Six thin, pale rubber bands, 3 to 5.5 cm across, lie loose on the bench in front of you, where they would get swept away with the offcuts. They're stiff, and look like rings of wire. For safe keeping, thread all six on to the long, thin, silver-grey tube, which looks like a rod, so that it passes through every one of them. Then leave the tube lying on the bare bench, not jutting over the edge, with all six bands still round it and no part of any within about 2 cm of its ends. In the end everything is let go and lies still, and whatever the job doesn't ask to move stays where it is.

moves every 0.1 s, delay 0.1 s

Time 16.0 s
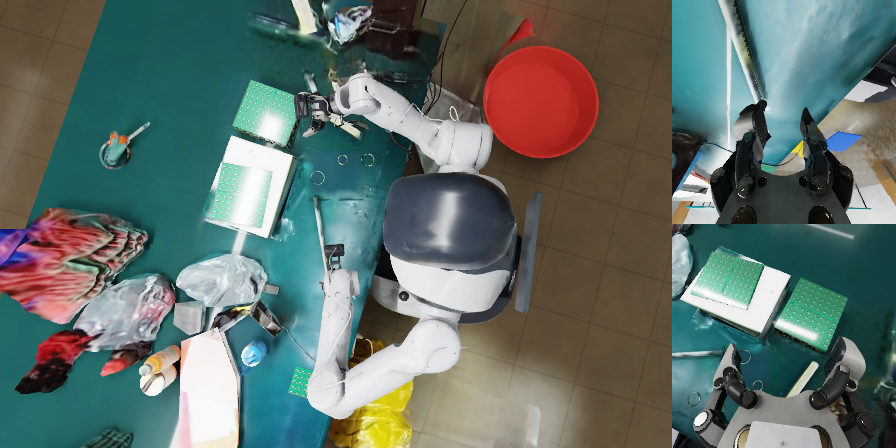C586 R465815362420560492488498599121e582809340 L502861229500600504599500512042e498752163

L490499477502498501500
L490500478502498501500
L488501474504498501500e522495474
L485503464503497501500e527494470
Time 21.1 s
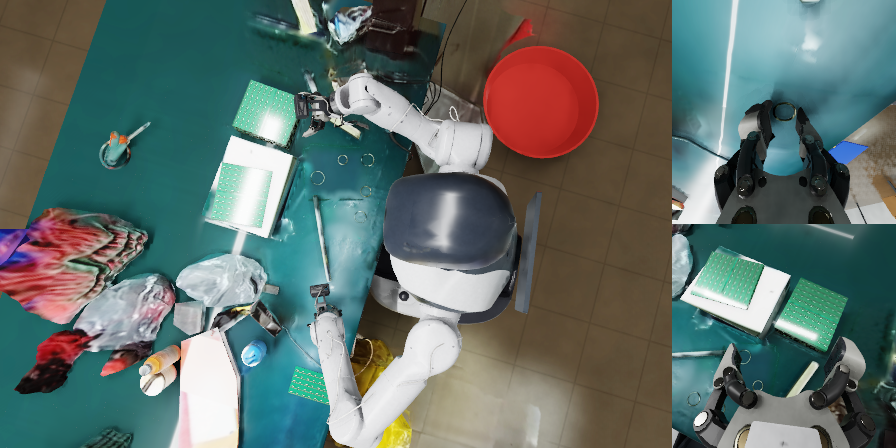C586 R465815362420560492488498599121e583808341 L491876199498599513598499518029e512750146

R509506498502495497460 L501480504
R515510497504492495460 L501477516
R518511498505491495469 L501478528
R517510498504493495481 L500482530
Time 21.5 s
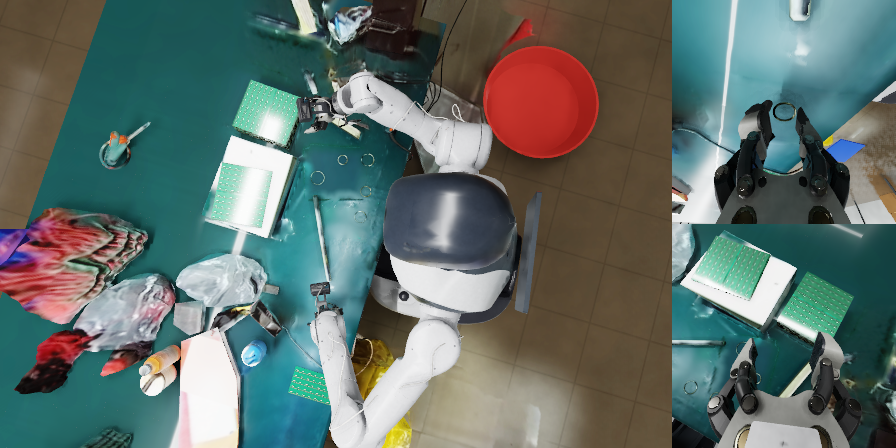C586 R469818360424563487479495598074e585807343 L492869203498599512598499519029e513748145

R517510498504493495491e516490518 L501486533
R519511497505491494500e518488521 L502489535
R521514497506489493500 L503489539e489511514
R513509498504493496500 L501493525e495509507
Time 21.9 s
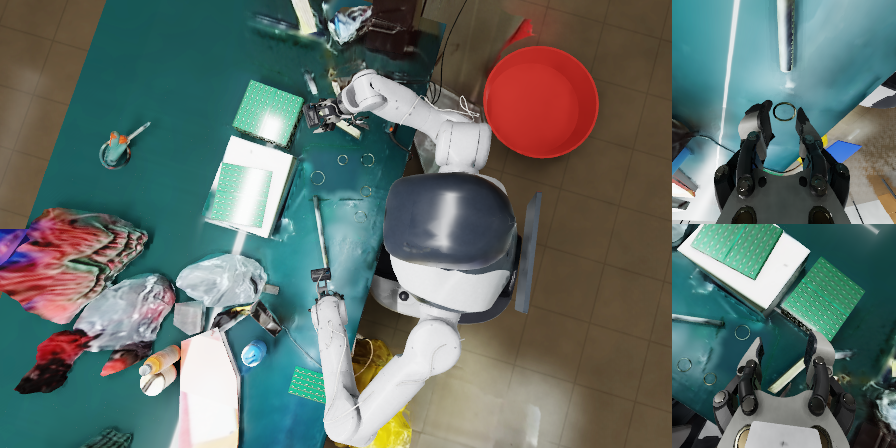C586 R476822359430569482467491594060e591804349 L493864215498599512598500519029e508749150

R513508498503494496500 L504495526
R517510497504492495500e514486518 L504495531
R520512497505491494500e517482522 L505493540
R514509498504494496500 L503496525
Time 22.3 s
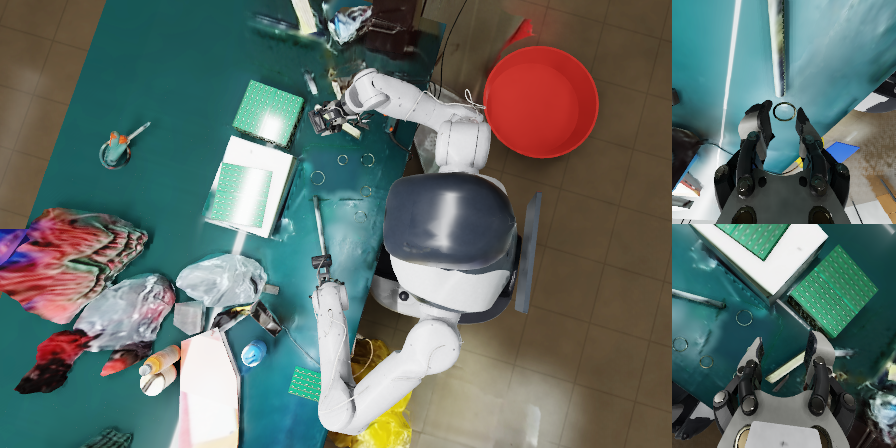C586 R482825358437574479457489589060e595800354 L493862227498599513598500519029e504752155

R513508497503493496500 L503498525
R516510496504491495500 L503499530
R520513497505491494500e513480521 L504498540e490517525
R513509498503494496500e511481520 L502499525e496513515
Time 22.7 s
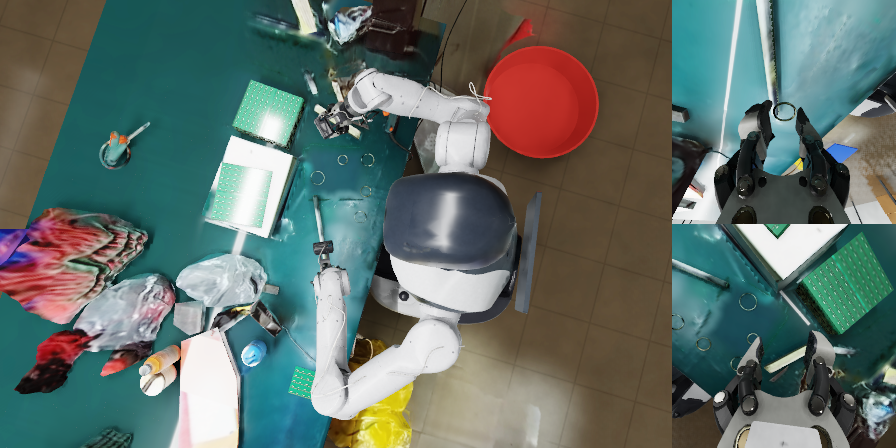C586 R488829356443579476447487584060e599796358 L494861238498599513598500518029e500756163

R515509498504493495500 L503500525
R517511496504491495500 L503500530
R520513495505490494500 L505499539
R513508497503494496500e506482516 L503500525
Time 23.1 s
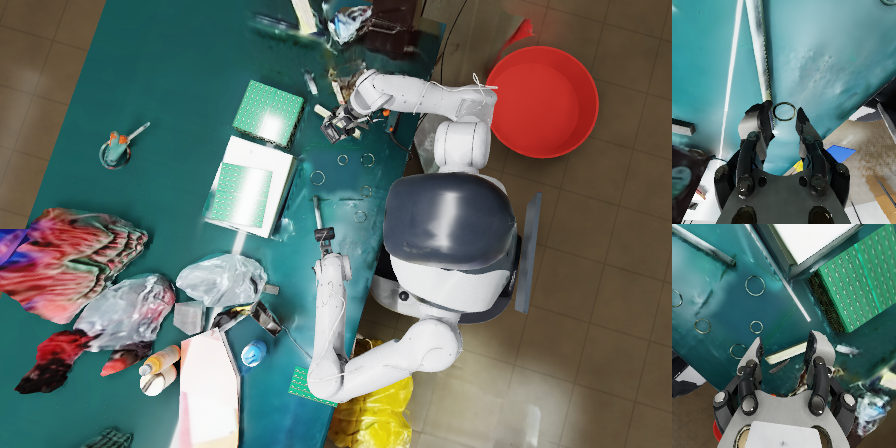C586 R494833355451584475437486576060e602790364 L495861250498599513598500518029e497761171

R513508497503494496500e505479519 L503500525
R518511497505491494500 L503501531
R521513496505490493500 L504499540e499517530
R513508498503494496500 L503500524e501513518
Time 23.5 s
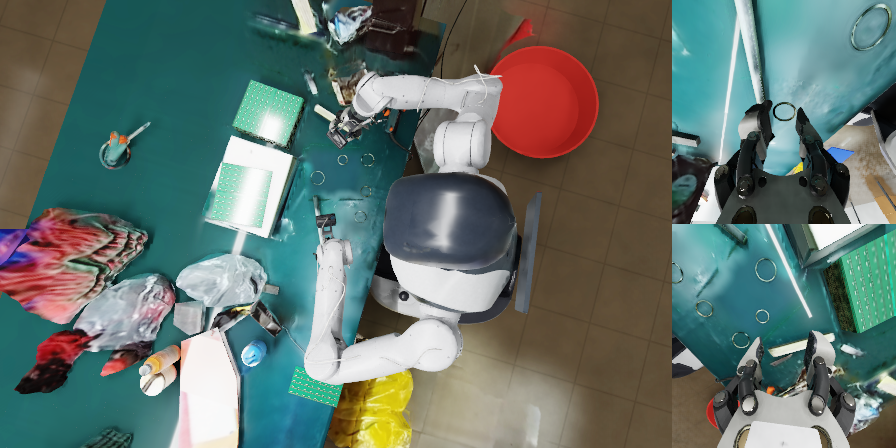C586 R500837354459588475429487569060e604784370 L496861261498599513598500518029e494764181

R513508498503494496500e502480515 L504500525
R517510496504491495500e501474519 L503501531
R522513497506489493500 L504499540
R515509497504493496500 L503499524
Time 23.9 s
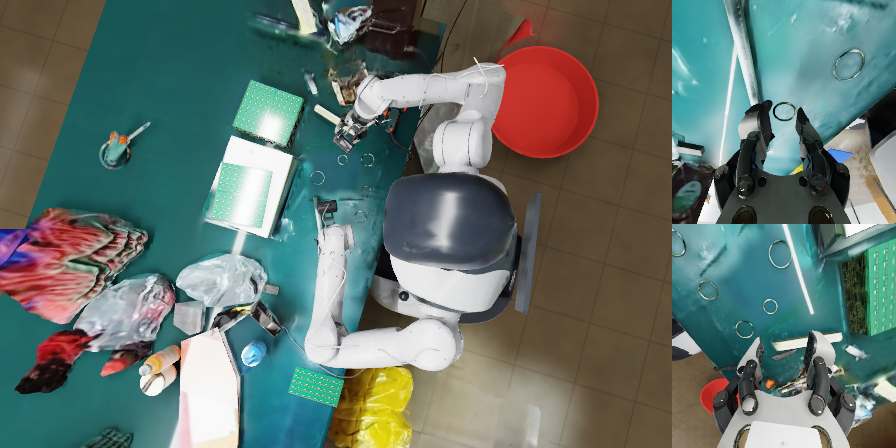C586 R506840353467591475421488560060e604777374 L497861273498599513598500518029e494768191

R514508497504493496500e498481513 L503504523
R517510496504491495500e495475517 L503511529
R520512497505490494500 L505511534e510516531
R514509497503494496500 L504507522e508512519
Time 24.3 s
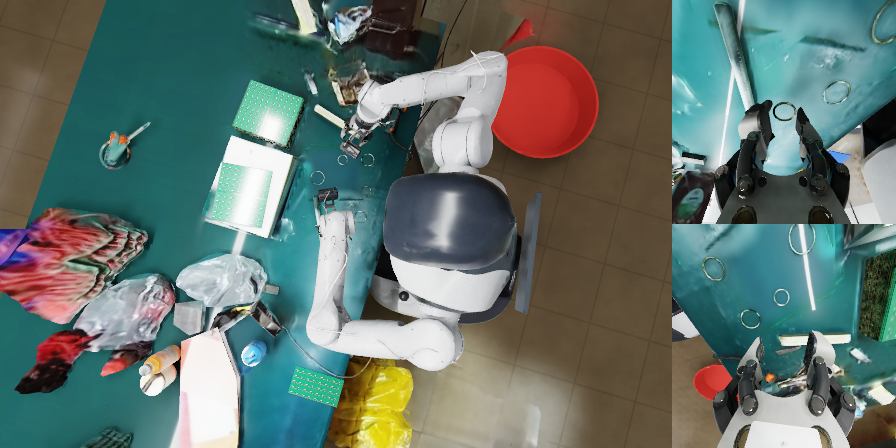C586 R512844352475594478414490550060e603770379 L498863284498599513598500518029e495771201

R512507497502495496500e493483511 L503510513
R512507497503494496500e491478514 L502514510
R512507499504493496500 L502515510
R510506498502495497500 L503512508
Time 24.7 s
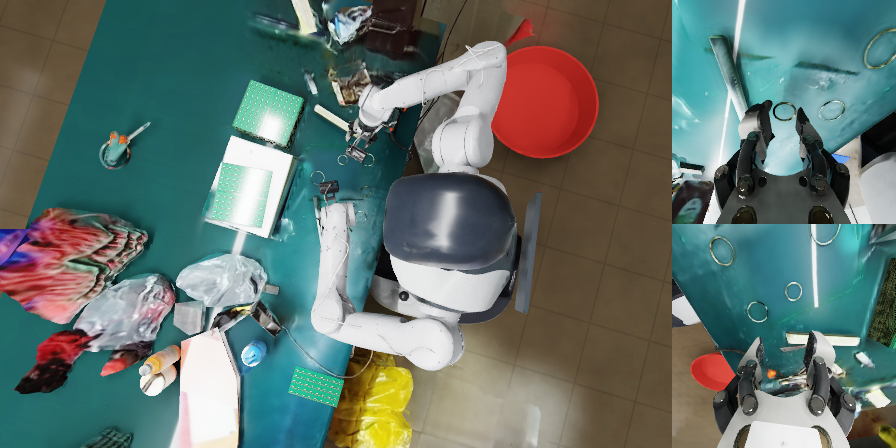C586 R516847351482596480410492543060e601765382 L498868290498599513598499518029e498775208

R508504498501496498500 L502509506
R506503498501497498500e492484509 L502507504
R505503498e490481510 L501506502
R506503500502497498500 L501506502
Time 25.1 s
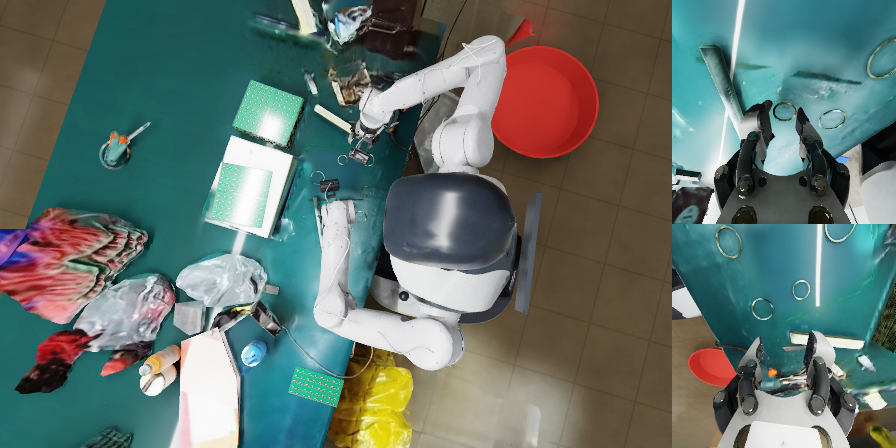C586 R519848350485597480408494539060e599761384 L499871291498599513598499518029e500777211

R506503500502497498500 L501507501
R505503499501497499500 L501507501
R505503499501497499500 L501507501
R504502499e493490505 L501504501500500500514
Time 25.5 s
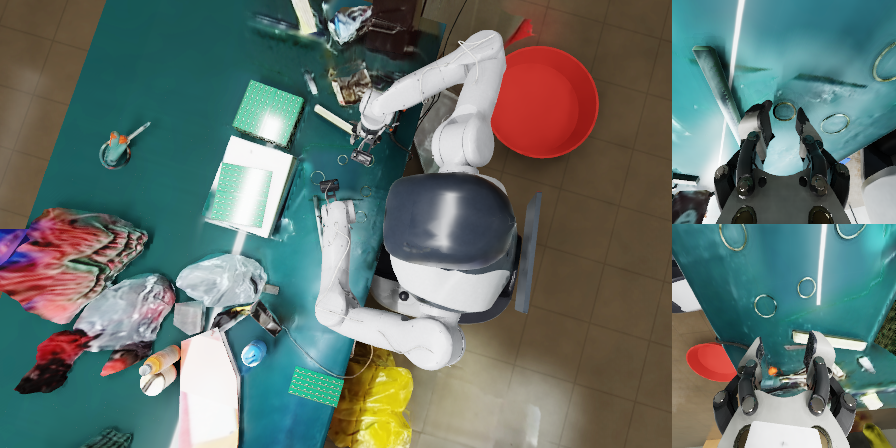C586 R520849350487597482407495536060e597758386 L499874292498599513598499518029e500778211

R502501499e493491505 L502501501500500500513
L501500501500500500509
hold
hold
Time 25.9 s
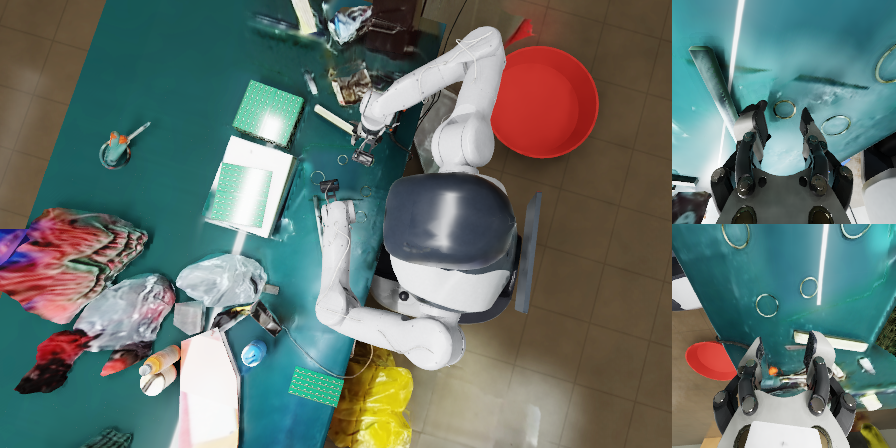C586 R521849350488598482406495535060e596756387 L499875292498599513598499519042e501778212

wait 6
R502507497501499499500 L500489500
R505514494502498498500 L499477499
R507522492503495497500 L487473493502500500513
R507526491503494497500 L477476485502500501513
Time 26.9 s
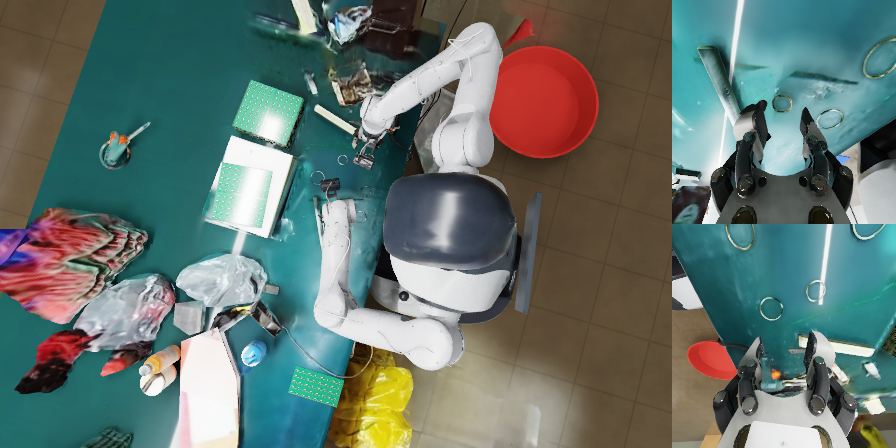C586 R523854348491598483406497533060e592755388 L499869291499599513598499518044e499776210

R503522492502496499500 L476482483501500501509
R500520487500498500500 L478486485
R502519490501497499500 L479490485
R502518490 L479492486501499501500
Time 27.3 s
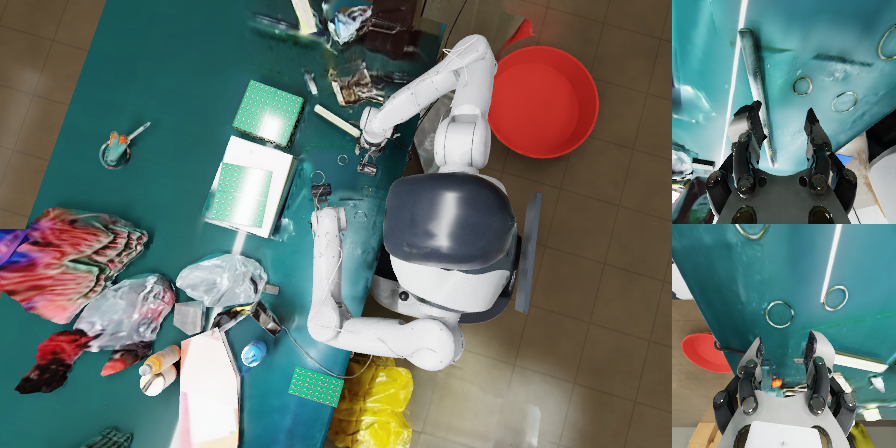C586 R526863345495599486404499526060e592764386 L490863285498599515598499517054e495772202

R501514493500499499500e497512495 L484493489e499498484
R501510495e495506499 L489495492e500500488
R498507498 L492496493501500499500
R498506499 L493497494
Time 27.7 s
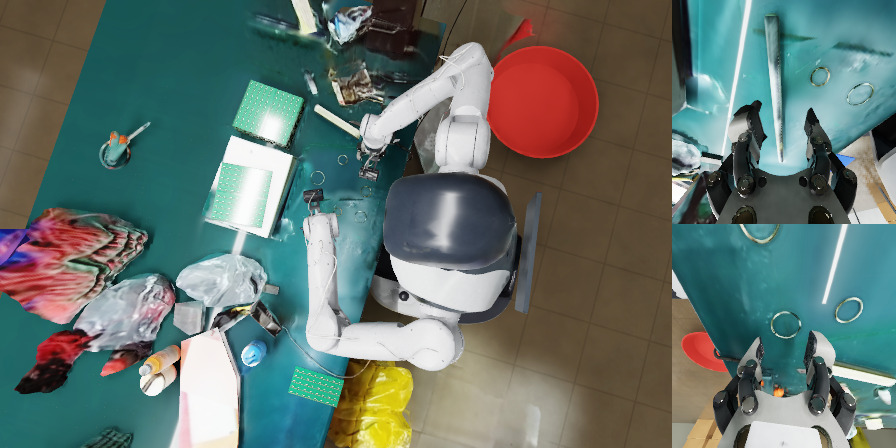C586 R528868343497599487403500525060e592770383 L485861281497599515598500518055e495770198

R498505499 L492496495
R498504499500499501500 L493496496
R498504499 L493497496
R499505499e495499502 L494497497501500501500
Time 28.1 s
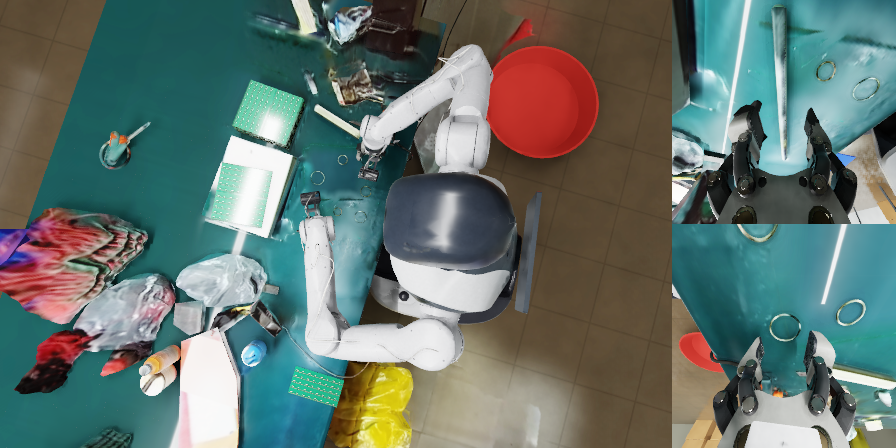C586 R528870343497599487403500524060e592771383 L482860279498599516598499518055e494770196

R499505499e494499502 L493497497
R498502502 L494497497
R498501502 L496498499
R498500501 L498498500
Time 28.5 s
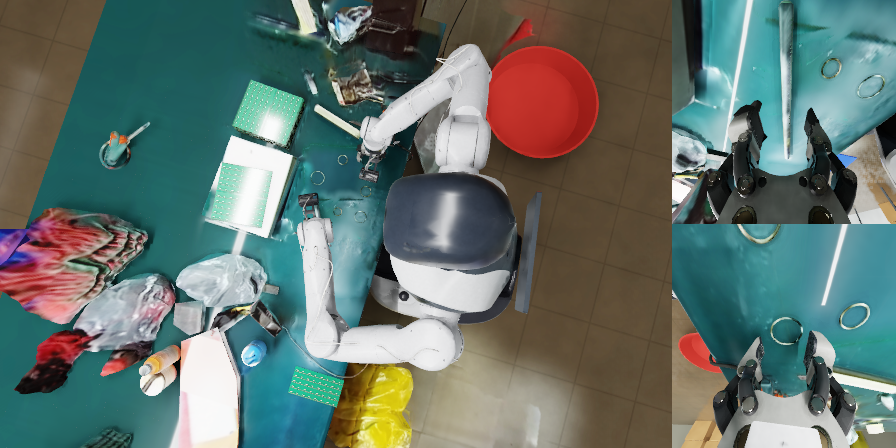C586 R528872342497599487403500524060e591771383 L481859278497599516598500518055e494769194

R498500501
R498500501
R498500501
hold
hold
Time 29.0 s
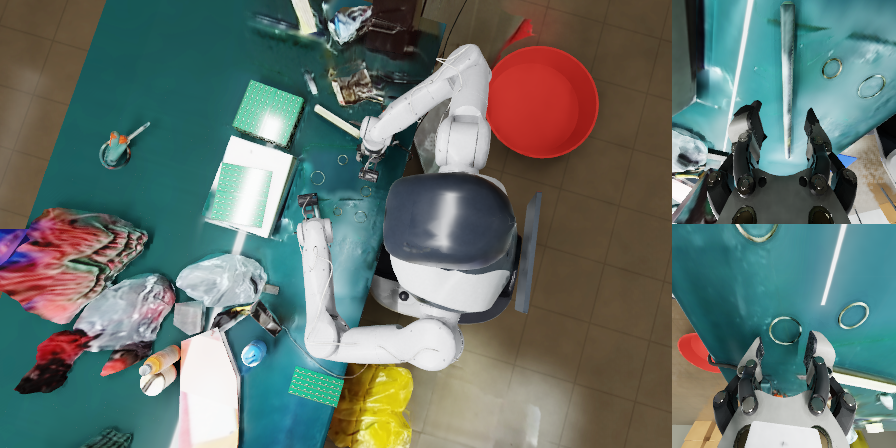C586 R528872342496599487403500524060e591771383 L480859278497599516598500518055e494769194

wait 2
R500507499 L502511500
R499514499 L503521500501500499500
R500511499 L506527498
R500505499 L505524498
R500502500 L504519499
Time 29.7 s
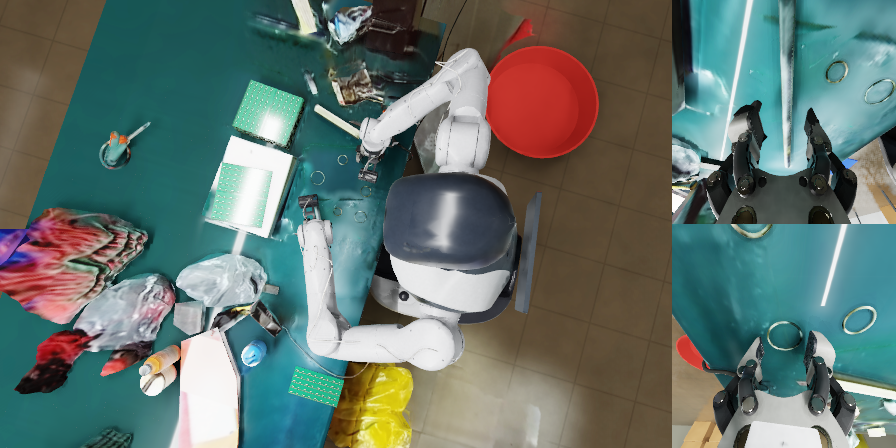C586 R527875343496599487403499524060e591774382 L481866278498598518598499518055e495772195

R500502499 L503515499
Re494497503 L502511499
Re493496504 L502509500
L502509500
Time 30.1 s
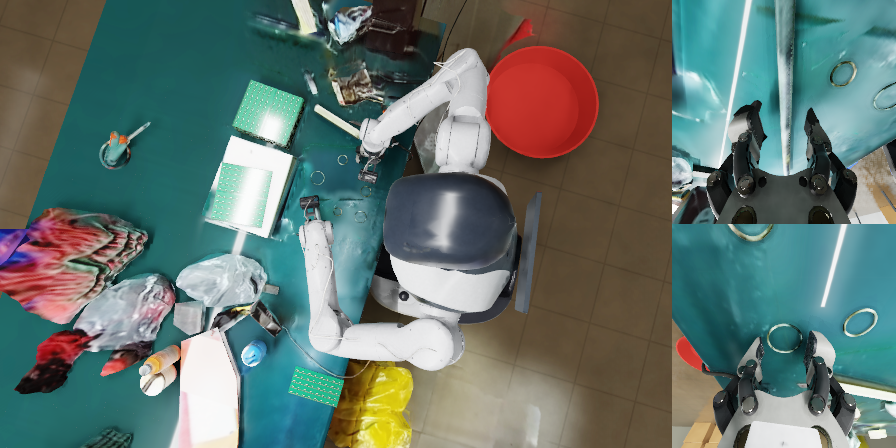C586 R527876342496599487403499524060e590774382 L481871278498598518598499518055e497774196

L502509500
L502509499
L502508500
L502508500
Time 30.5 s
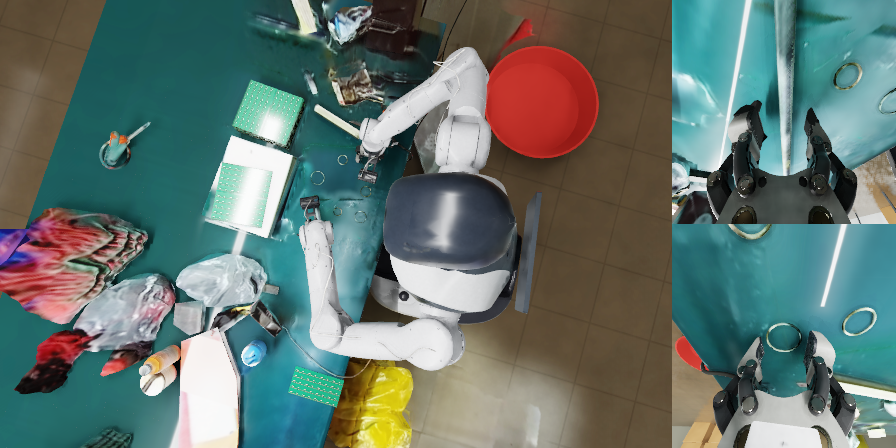C586 R527876342496599487403499524060e589773382 L481873278498598518598499518055e497775197

L502506500
L502504499499501500460
Re496497502 L502502500500501500460
Re496497502 L501501500500501500460
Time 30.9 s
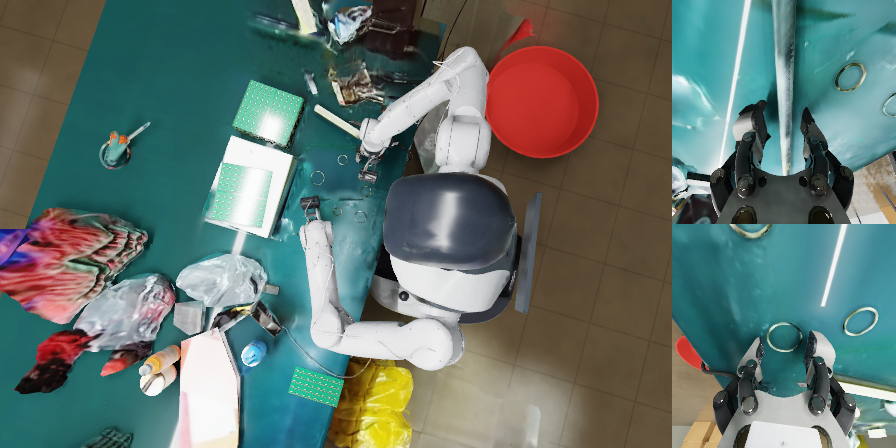C586 R527876342496599487403500524060e589773382 L482875278498598518598499518034e498776198

L501501499500501500476
L501501499499500501483
L501501499499500501483
L501501499500500500483
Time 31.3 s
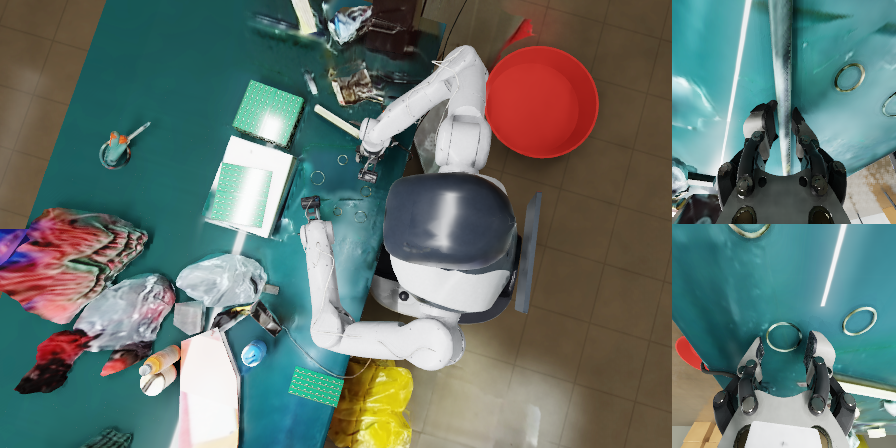C586 R527876342496599487403499524060e588772383 L482875278497598518599500517018e498776198

hold
hold
hold
hold
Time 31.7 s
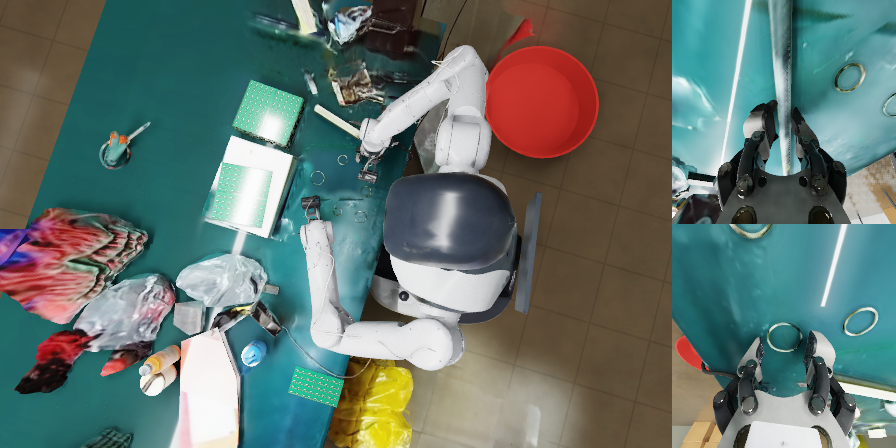C586 R527876342496599487403499524060e588772383 L482875278497598518599500517018e498776198

hold
R500500500500500499495
R500500500500500499495
R500500500500500500495
R500500499500500500495
R501500499500500500495
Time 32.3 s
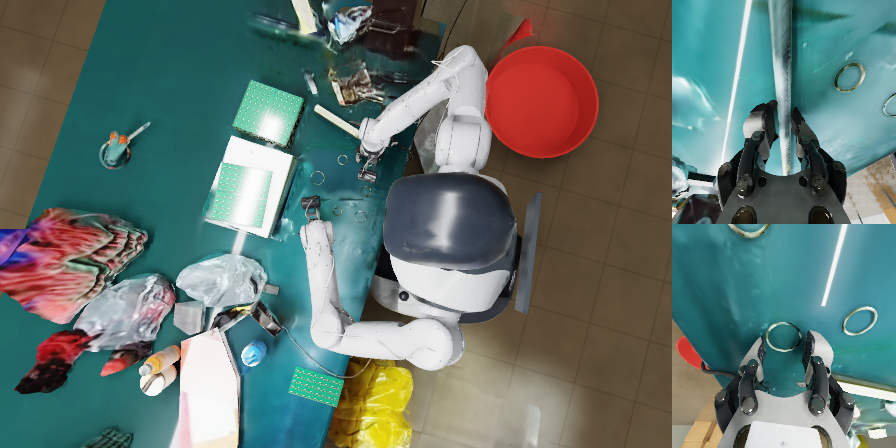C586 R527876342497599487403500524054e588772383 L482875278497598518599500517018e498776198

R501500499500500500495
R500500499499500500495
R500500500500500500495
R500500502500500500495
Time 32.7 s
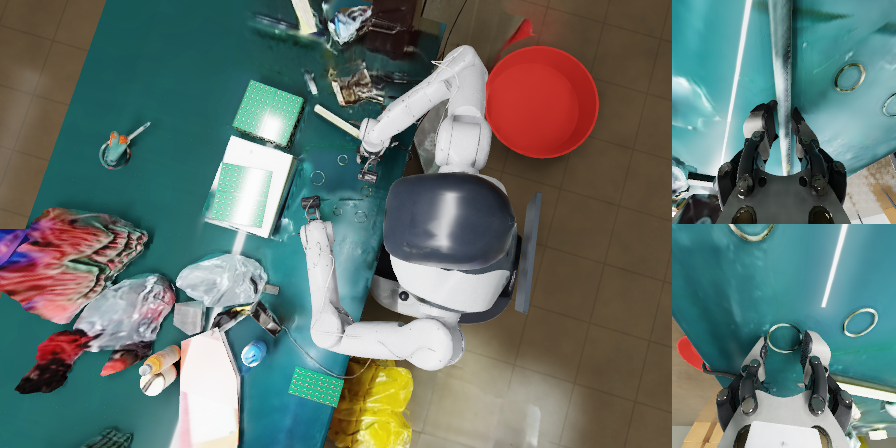C586 R527876342497599486403500524048e588772383 L482875278497598518599500517018e498776198

R500500501500500500495
R500500501500500500495
R500500501500500500495
R500500501500500500508
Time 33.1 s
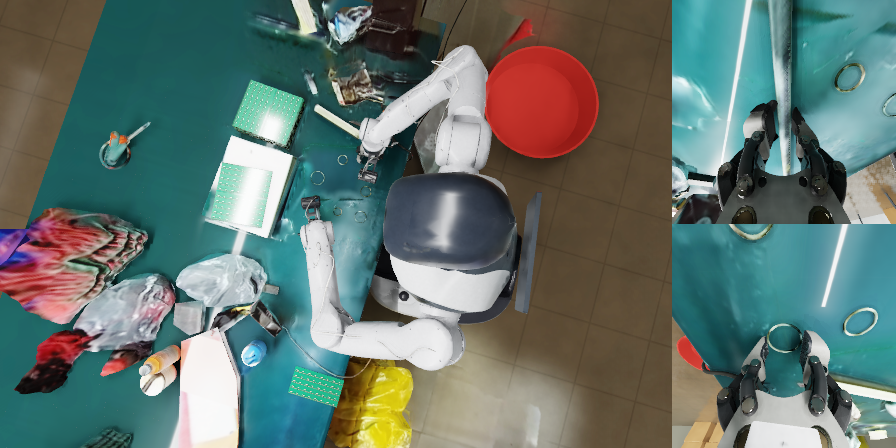C586 R527876342497599486403500524047e588772383 L482875278497598518599500517018e498776198

hold
hold
hold
R499490499 L500491499
R498481497 L500481498
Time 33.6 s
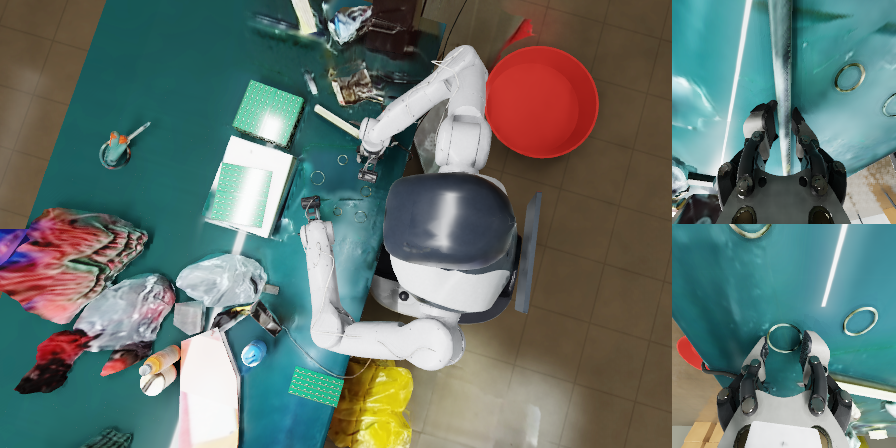C586 R527875342497599486403500524047e588772383 L482875278498598517599499517018e498775197

R488473485494500501500 L496466492506502501490
R481470474489500501500 L494455486511503501490
R476472472488500502500 L493463478513504501490
R476477474489500502500 L494471480514504502490
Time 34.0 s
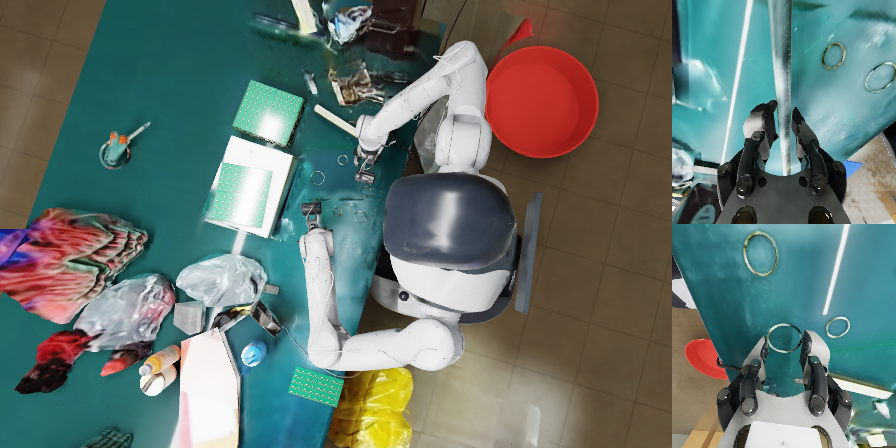C586 R523866335497597477403503524047e587770384 L483863272499597526599497513018e497770184

R477479473489500502500 L494478477513504502490e514491452
R477479473489500502500 L495477478513504501490e517491455
R477479473489500502500e487507498 L495478477513503501490
R477479473489500502500e485506498 L495478477513503501490
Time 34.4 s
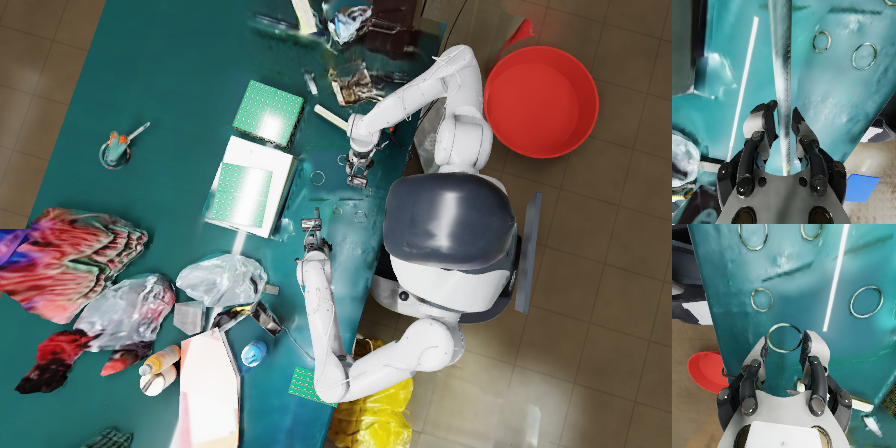C586 R516857325496592462403506523047e584773383 L483855263500590544600497506018e502766166

R478479474490500501500 L495479477512503501490
R478479473490500501500 L494479477512504502490
R478479472489500502500 L494479477513504502490
R479479472489500502500 L494480477512503501490
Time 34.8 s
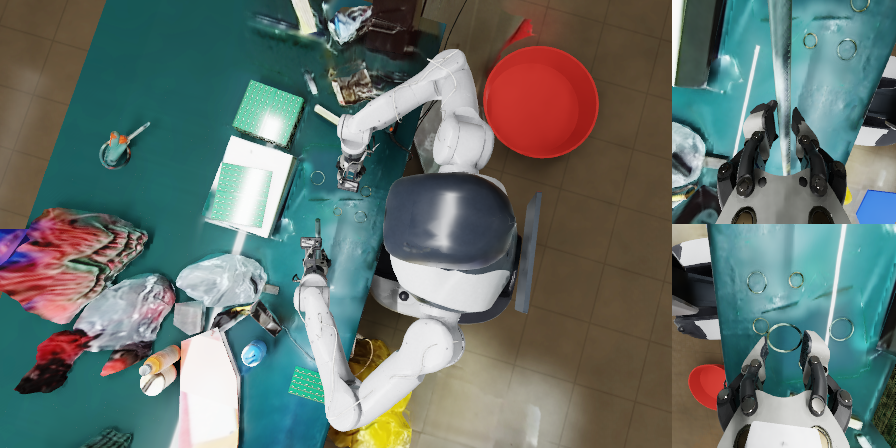C586 R508849314495586449403508522047e579776382 L482847253503581559600497500018e510760152

R479479472489500501500e482507496 L495481478511503501490
R479479472490500501500e480506496 L494481480510503502490
R478479473491500501500 L494486484508501502490
R478479472490500501500 L494490489506501501490
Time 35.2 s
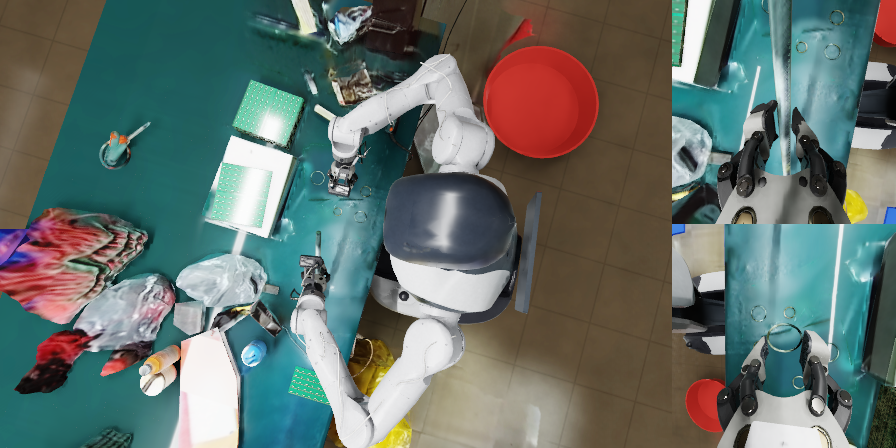C586 R499840303495576436403511521047e572780379 L482840244505570571600499495018e517755144

R479479472490500502500 L496491492505502501490
R479479472490500502500 L494493495
R480479471490500501500e479506492 L495496499
R480478472490500501500e478504492 L496497501
